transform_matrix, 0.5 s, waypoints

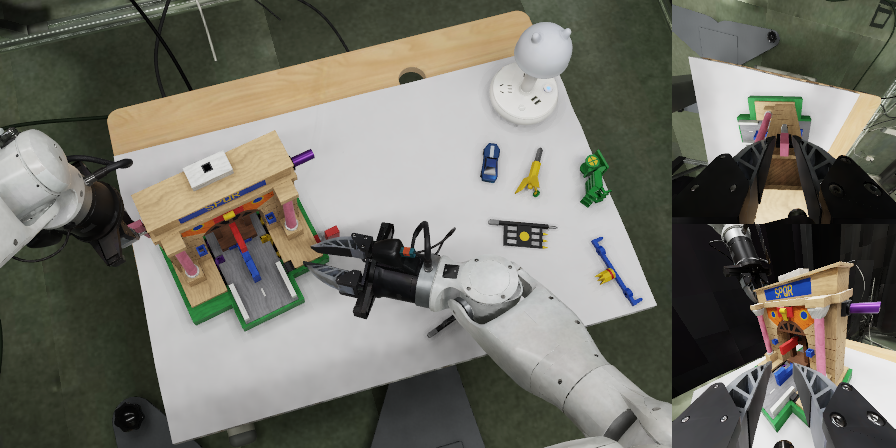R 384 -91 169, 50 85 -20, 83 -53 -18, 25. L 475 147 240, 5 -24 -97, 98 20 0, 21. Camera 83 -37 1230, 31 -8 -95, -26 -96 0
right matrix: 0.254 0.830 0.496 0.384 0.074 -0.528 0.846 -0.091 0.964 -0.178 -0.196 0.169; gripper: 0.025
left matrix: -0.196 0.980 0.048 0.475 0.949 0.201 -0.244 0.147 -0.248 -0.003 -0.969 0.240; gripper: 0.021

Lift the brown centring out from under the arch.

right matrix: -0.093 0.939 0.330 0.374 0.504 -0.241 0.829 -0.079 0.858 0.244 -0.451 0.158; gripper: 0.026
left matrix: -0.197 0.979 0.047 0.475 0.949 0.202 -0.243 0.147 -0.248 -0.004 -0.969 0.240
